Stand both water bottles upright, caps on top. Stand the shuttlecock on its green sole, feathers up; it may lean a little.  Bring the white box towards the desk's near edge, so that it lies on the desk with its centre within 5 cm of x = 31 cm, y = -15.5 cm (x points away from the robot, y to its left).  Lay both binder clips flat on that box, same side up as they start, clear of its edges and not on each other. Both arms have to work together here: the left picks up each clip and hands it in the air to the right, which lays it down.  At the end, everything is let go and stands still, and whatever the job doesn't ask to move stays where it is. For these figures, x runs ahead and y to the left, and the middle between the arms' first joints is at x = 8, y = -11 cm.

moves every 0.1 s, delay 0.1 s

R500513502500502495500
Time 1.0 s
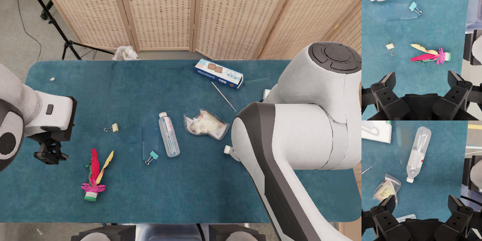C569 R549648292500600495500495400085e549559178 L422646291501600498501498400085e425561174

R501525504499504491500
R502540506499506486500
R504552506497507482500
R505552506497507483500
R506554507496507483500
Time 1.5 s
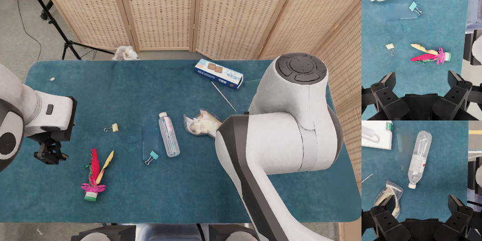C569 R548658293513599496493496400085e546558183 L422646291501600498501498400085e425561174

R507554509496508482500
R507548509496507484500
R505550509496507484500
R505552510497508484500
R504548510497507485500
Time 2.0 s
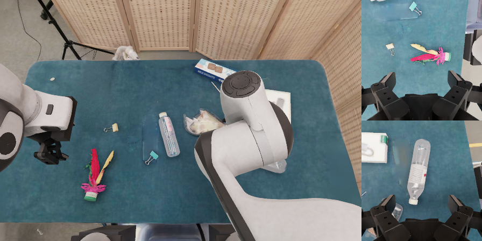C569 R550674295533594492483497401085e542554198 L422646291501600498501498400085e425561174

R502548510497507486500
R501544511497506487500
R501541512497506489500
R500537512497505491500
R500527510497504494500
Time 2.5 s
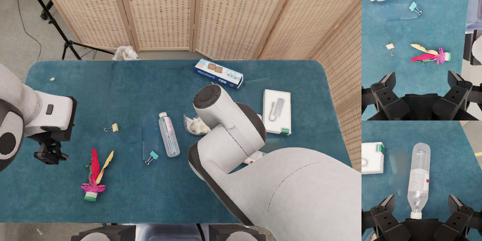C569 R550687297548587488476499403085e541553217 L422646291501600498501498400085e425561174

R500523509498504495500
R501519507498503494500
R502517506498503494500
R502517504498502494500
R502517504498502494500
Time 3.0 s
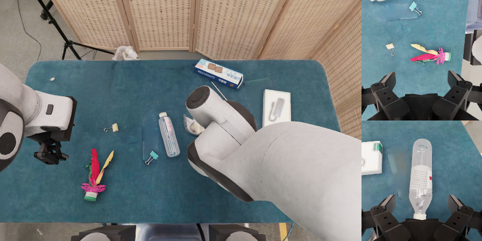C569 R550693298551585486472500404085e543554228 L422646291501600498501498400085e425561174

R502517504497502494500
R502516504497503495500
R501515504498502495500
R501512504498501496500
R501510502498501497500
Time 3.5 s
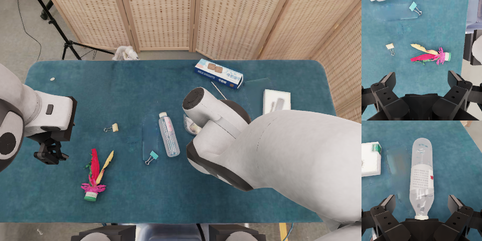C569 R550696299554582484470501405085e544555234 L422646291501600498501498400085e425561174

R501507502498501498500
R501506502
R501505502
R501505501
R501506501
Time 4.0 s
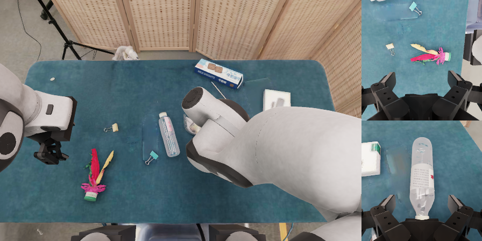C569 R550697299555582483470500405085e544556236 L422646291501600498501498400085e425561174

R500505501
R500504501
hold
hold
R501498500
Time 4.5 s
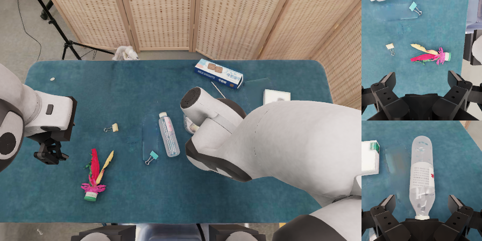C569 R550699300556581481469499405085e544557239 L422646291501600498501498400085e425561174

R501497499
R501498499
R501498499
R501498499
R501498499
R501498499
R501498499
R501498499
R501498499
R501498499
R501498499
R501498499
R501498499
R501499498
R501500498
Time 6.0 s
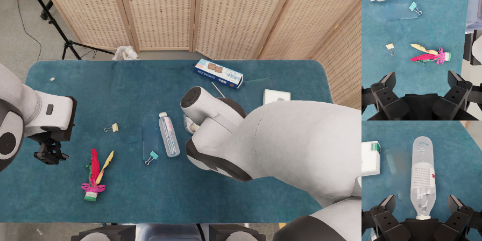C569 R550698300556581482469500405085e544557238 L422646291501600498501498400085e425561174

R500500498
hold
hold
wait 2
R508512497
R516524494
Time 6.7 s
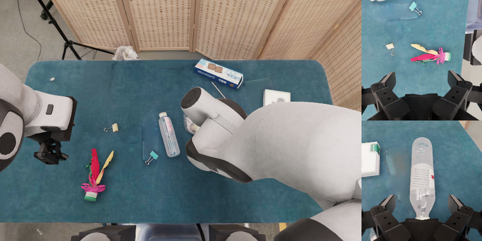C569 R551698299556581482470500405085e545557238 L422646291501600498501498400085e425561174

R516526494
R516533493
R514535495
R512536496
R510535497
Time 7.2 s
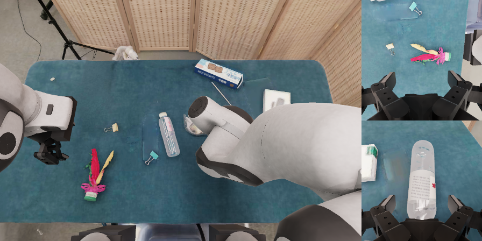C569 R558704296558580484472501404085e547558241 L422646291501600498501498400085e425561174

R508531498
R506528499
R505524500
R504522500
R504522500
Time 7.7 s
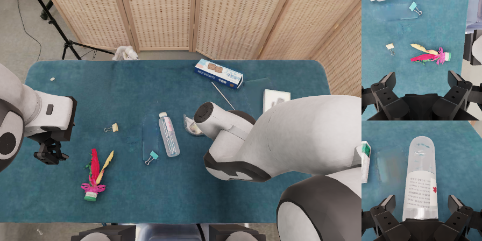C569 R561710295557580483472500404085e549560246 L422646291501600498501498400085e425561174

R504522500
R504522499
R502520500
R501518500
R499516501
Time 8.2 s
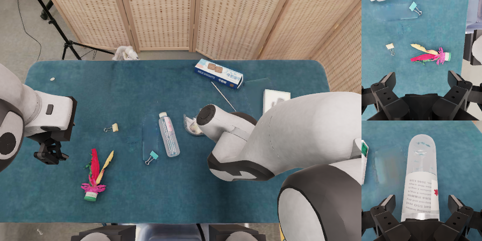C569 R563712294557580483471500404085e550561248 L422646291501600498501498400085e425561174

R499514502
R499514502
R499514502
R499512502
R499509502
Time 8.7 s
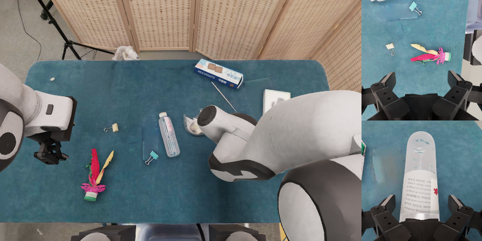C569 R563714294556581482470500405085e550561249 L422646291501600498501498400085e425561174

R499505504
R499502505
R499499504
R500498502
R500497500
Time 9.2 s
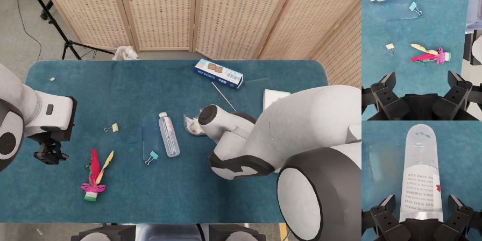C569 R562716295555581482469499405085e551563252 L422646291501600498501498400085e425561174

R500497499
R500497499
R500497499
R501497499
R501497499
R501497499
R501497499
R502497499
R502497498
R502497498
R501497499
R500498499
R500498499
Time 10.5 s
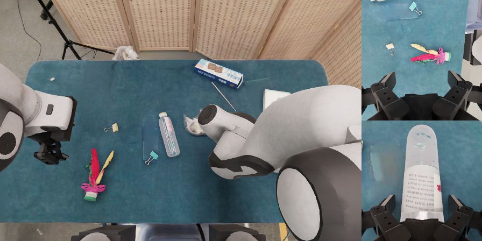C569 R563716295556581482469500405085e551563252 L422646291501600498501498400085e425561174

R500499498
R500499498
R500500498
hold
hold
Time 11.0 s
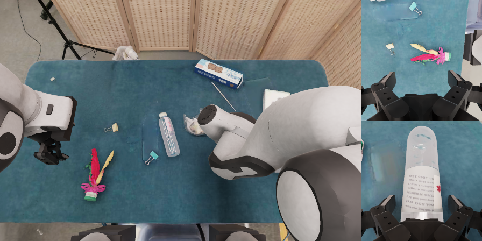C569 R563716295556581482470500405085e551563251 L422646291501600498501498400085e425561174

hold
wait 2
R500500500500500500460
R500500500500500500460
R500500500500500500460
R500500500500500500460
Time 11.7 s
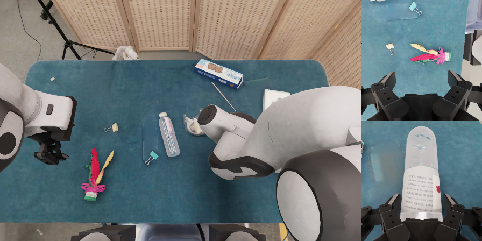C569 R563716295556581482470500405057e551563251 L422646291501600498501498400085e425561174

R500500500500500500460
R500501500500500500460
R500501500500500500460
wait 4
R501485499500499501490
R503469498499498503490
R510458492497494509490
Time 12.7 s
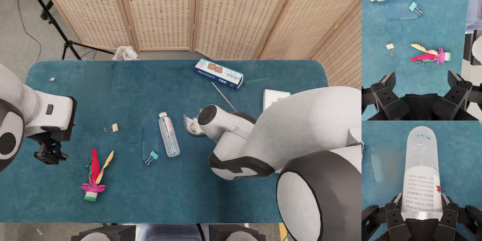C569 R563714295556581482470499405057e550561247 L422646291501600498501498400085e425561174

R517451487496491515490
R524454482496488520490
R528460479496488522490
R529466478496487522490
R526472479496487522490
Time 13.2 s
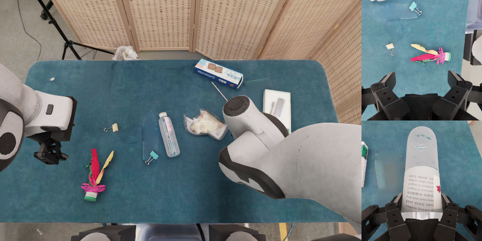C569 R570699290538590481485486402057e548554227 L422646291501600498501498400085e425561174

R523476481496487523490
R522478482495487523490
R522478483495487523490
R521478482494487522490
R520478483494487522490
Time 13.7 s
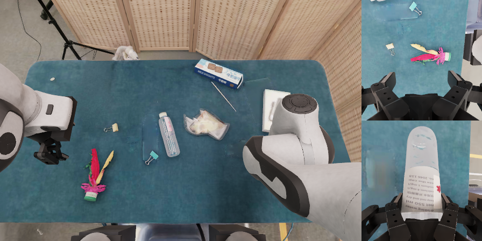C569 R580691282514597478507477403057e548552211 L422646291501600498501498400085e425561174

R519478486494487522490
R520478488494488523490
R520478490494488523490
R520480491494488523490
R521481492493487524490
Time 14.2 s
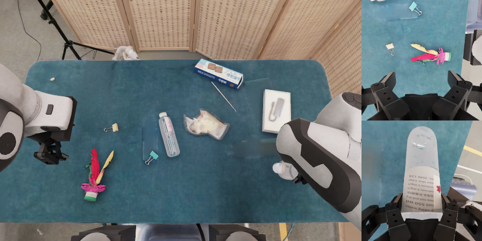C569 R587684275492595471529475408057e551552206 L422646291501600498501498400085e425561174

R521485493493487524490
R523489494492487524490
R524493495491488524490
R524496495491488524490
R524498496491488524490
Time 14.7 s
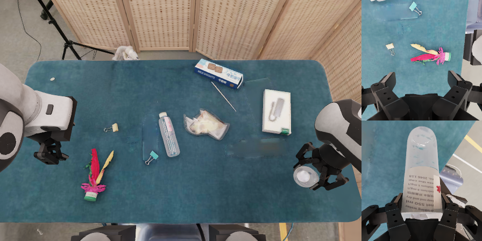C569 R593677269472588461551479417057e556553212 L422646291501600498501498400085e425561174

R524499496491488524490
R524500497491488525490
R523501498491488525490
R522504499492488525490
R521505499492488525490
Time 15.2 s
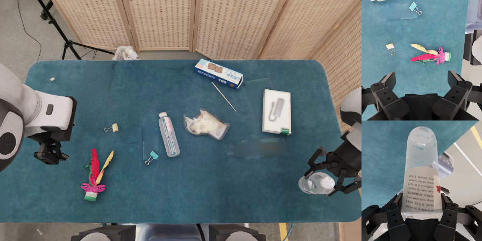C569 R600675264457573447569488429057e563555227 L422646291501600498501498400085e425561174

R520510500493490522490
R520513500494492519490
R517518502496496513490
R515519502497498509490
R511515504499500506490
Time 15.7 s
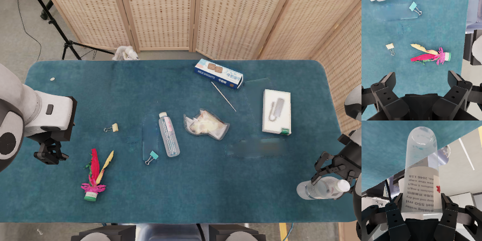C569 R605679261452561437578496437057e569560241 L422646291501600498501498400085e425561174

R508513505500500505490
R506513506501501504490
R505513507501501504490
R505515508501501503490
R505517508502501503490
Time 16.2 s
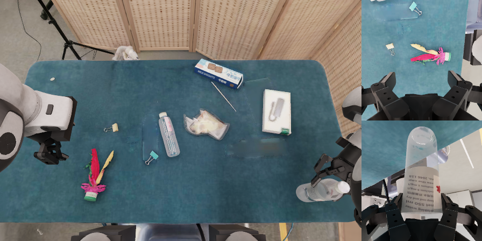C569 R606681260451559436578497438057e571562244 L422646291501600498501498400085e425561174

R505519508502501503490
R504517508502501503490
R504514508501501503490
R503511508501501503490
R503509508502501503490
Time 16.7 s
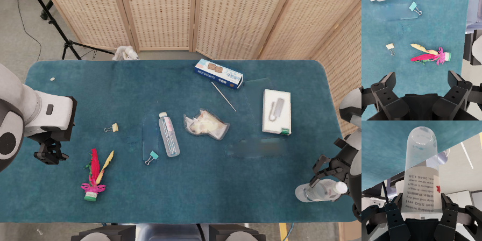C569 R606684260451559435578496438057e572564246 L422646291501600498501498400085e425561174

R504509509502501503490
R504509509502501503490
R504508507501501503490
R503506505
R501504503
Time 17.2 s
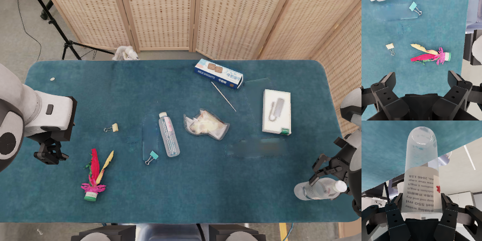C569 R607686261449559437578499437057e573565248 L422646291501600498501498400085e425561174

hold
R499498501
R498496500
R499495499
R498496499
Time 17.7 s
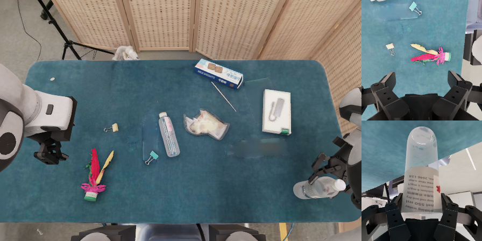C569 R608687262449558437578500437057e574566250 L422646291501600498501498400085e425561174

R498496498
R498496498
R498496499
R499497499
R499497499
R499498499
R499498499
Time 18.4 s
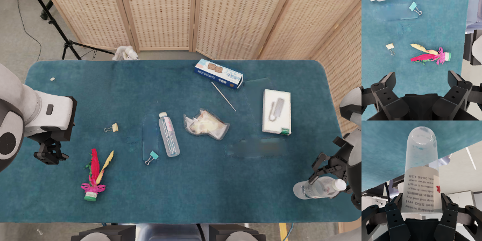C569 R607686262449558437578500437057e574566249 L422646291501600498501498400085e425561174

hold
R499500498
R499501498
R499501498
R499501498
R499501498
hold
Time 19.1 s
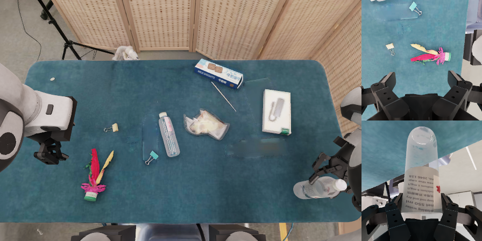C569 R607686262449558437578500437057e573565249 L422646291501600498501498400085e425561174

hold
hold
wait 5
R501501500500500499528
R501501500500500499528
R501501500500500499528
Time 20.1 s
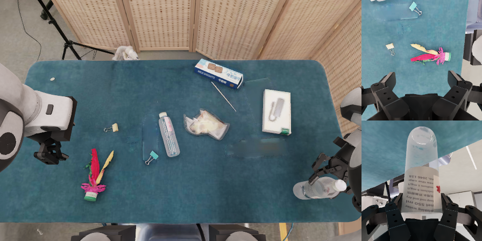C569 R607686262449558437577500437063e573565248 L422646291501600498501498400085e425561174

R501501500500500500522
R501501500500500500510
hold
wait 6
R508492509 L508507505499505499493
R515483519 L515513511498509497493
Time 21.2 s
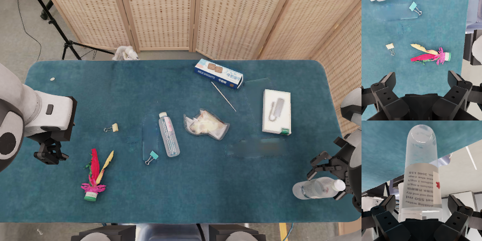C569 R607686262449559437577500436085e573565248 L422646291501600498501498400084e424561174

R515482519 L515514511498509497493
R520475524 L520519516497512496500
R522472527 L524523519496514494500
R525469531 L527526523496516493500
R526469535 L529527525495516493500
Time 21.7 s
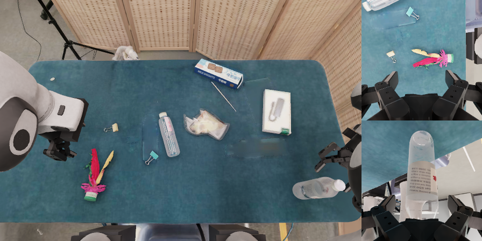C569 R613677269450561438577499437085e574566249 L428651293503600496486496401077e423558180

R526470537498500501500 L530527527495517493500
R524474538498501501500 L529526527495516492500
R516490543500502498500 L528526528495516492500
R508505548501504496500 L527526527495516492500
R501517551501505494500 L527526527495517493500
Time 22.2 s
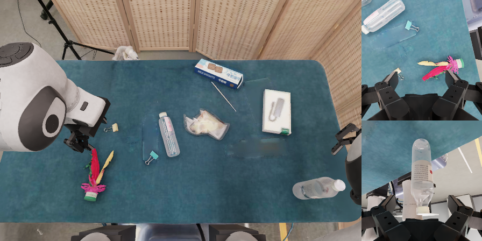C569 R620668281452565440577497436085e574568252 L438660300507599490467493406077e422554195

R497523553502505492500 L528526527495517493500
R496526555503505491500 L529526527495516493500
R496526555504506491500 L529526528495516493500
R497525554504507492500 L528527528495516493500
R498524554504507492500 L528528528495516493500
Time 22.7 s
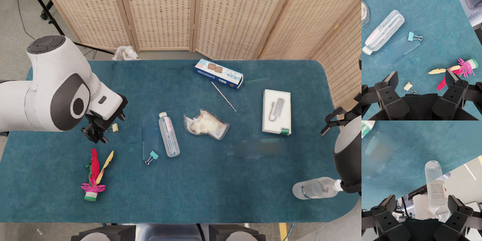C569 R619676298457574447571491430085e574571257 L447667306511598483448491415077e424552211

R498524554505507492500 L528528528495516493500
R498524554505508493500 L528528528496516493500
R497525554505508493500 L528528528496517493500
R496525554505509493500 L529528527496517493500
R496525555505509494500 L530528527496516493500
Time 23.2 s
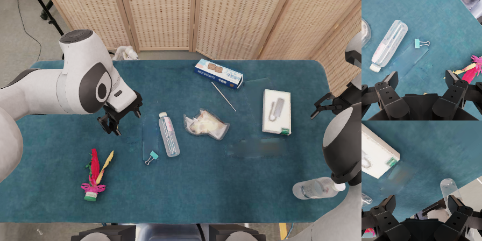C569 R618683315462582458563489423085e574575262 L456676314513596476431491428077e427554227

R496525555506509494500 L530529527496516493500
R496525555506509495500 L531529526495516493500
R496526555506510495500 L531528525495517493500
R496526555506510496500 L532528524494517493500
R496526555506510496500 L532527524494517493500
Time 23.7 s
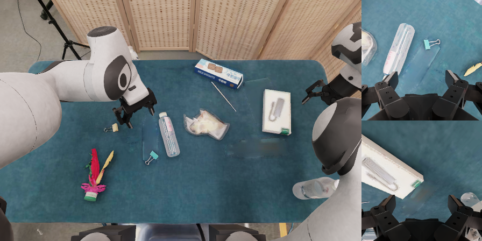C569 R617691333466589470552491415085e574579267 L465684321513594470417493444077e432559242

R495527556506511497500 L532527524494516493500
R495526553506511497500 L530526523495515493500
R496524548505510498500 L527524520495514493500
R496521542504508499500 L524521517495512494500
R497515531503505500500 L517514512496508495500
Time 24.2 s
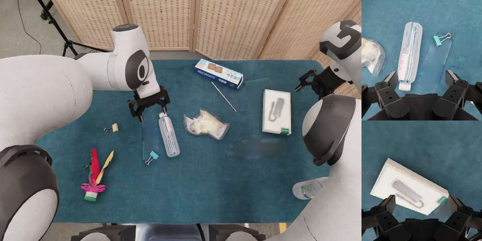C569 R615698348468593481541495409085e574585272 L473692327512592463408496460077e436566254

R497513528503504500500 L515512511497507496500
R497511526502504501500 L513510509497506496500
R496511525502505501500 L513509508497506496500
R496511524502504501500 L512509507497506497500
R496512523502504501500 L512509507497506497500
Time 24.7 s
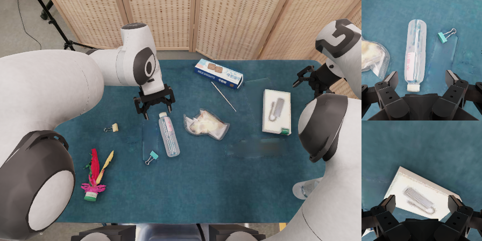C569 R615700354469594485536497407085e574588274 L477695330512591461406498466077e438570260

R496512522502503501500 L511509507498505497500
R495512522502503501500 L510510507498505497500
R495511521502503501500 L509510507498505497500
R495510519502503501500 L508508505498504498500
R496509516 L507507504498503498500
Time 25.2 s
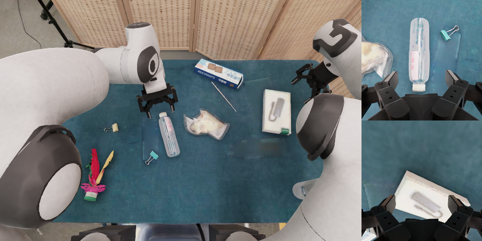C569 R615702357469594488533498406085e574589275 L479696331512591460405499470077e439572262

R496507514 L505505503498503499500
R496507512 L504505503498503499500
R496507512 L504504502498503499500
R496507512 L504505502499502499500
R497506510 L504505502
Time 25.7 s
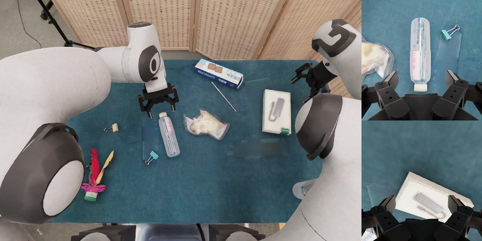C569 R615702359469594489532499405085e574590276 L480697332512590459404500471077e439573263

R498505507 L503504502
R500502503 L501502501
hold
R500497498
R500496497 L499498500
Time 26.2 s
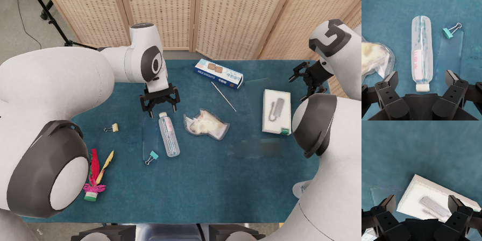C569 R614705361469594489532500405085e575593277 L480698332512590458404500472077e440575264

R499497497 L499498499
R499497498 L499498499
R498498498 L499498499
R498498499 L499498499
R498498499 L499498499
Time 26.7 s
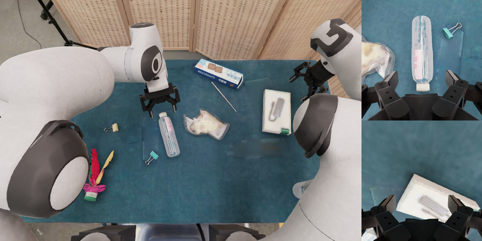C569 R614704361468594489532500405085e575593277 L480698332512590458404500472077e440575264

R499498499 L499498499
R499498499 L499498499
R500498498 L499498499
R500498498 L499498499
R500498498 L499498499
R499499498
hold
R499501498
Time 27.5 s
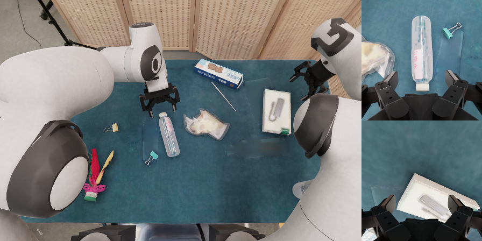C569 R614703361468594489532500405085e575593277 L480698333512590458404500472077e440574264

R499501498
R499501498
hold
L500501498
hold
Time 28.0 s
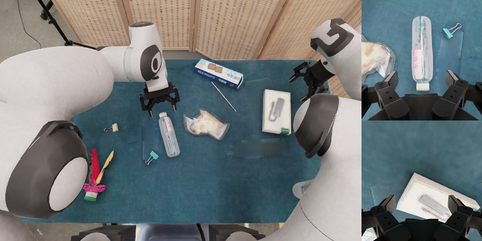C569 R614704360467594489532500405085e575592277 L480698332512590458404500472077e440574264

hold
hold
hold
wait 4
L502514495
L504527489500501500500
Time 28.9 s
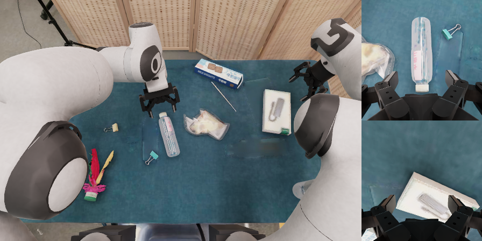C569 R614703360467594489531500405085e575592277 L480698332512590458404500472077e440574264

L504528489
L506532488
L508533490
L509533492
L509531494
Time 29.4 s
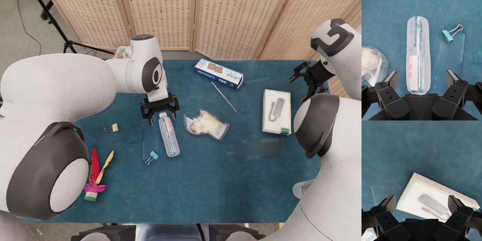C569 R614704360468594489531500405085e575592277 L480706326512590458404499472077e440575264

L509527496
L508523498
L508520500
L508519501
L508518501
